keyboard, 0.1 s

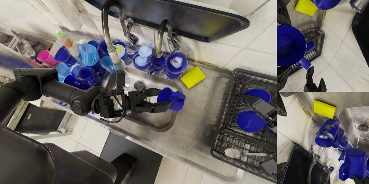R 276 482 105, -48 37 80, -55 -83 6, 95. L 42 522 114, 95 27 16, 31 -68 -66, 80. Camera 866, -16 95 26, 99 16 0

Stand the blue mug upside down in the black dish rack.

R> a11 r11 w2 i2 q1 j3 L> d3 r16 w2 k2 q2 l3 x15
